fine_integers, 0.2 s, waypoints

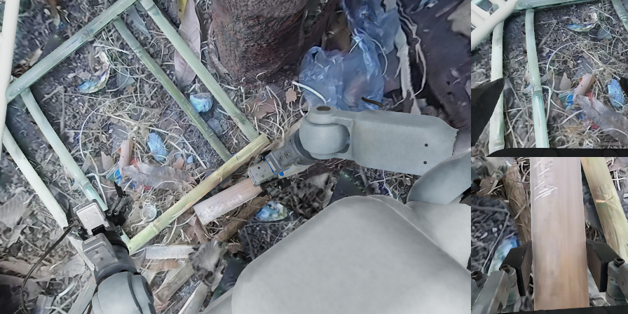R 232 -91 69, 5 50 -87, 99 -12 -1, 45. L 406 206 217, 78 -12 -62, -14 -99 2, 101. Camera 115 47 1452, 14 -10 -98, -59 -81 0
23193,-9144,6909,-20486,-18177,-5431,4539,40550,20617,21682,27512,-1801,13392,10140

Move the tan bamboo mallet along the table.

23314,-12396,7488,-21868,-16838,-5809,0,40550,20617,21682,27512,-1801,13392,10140
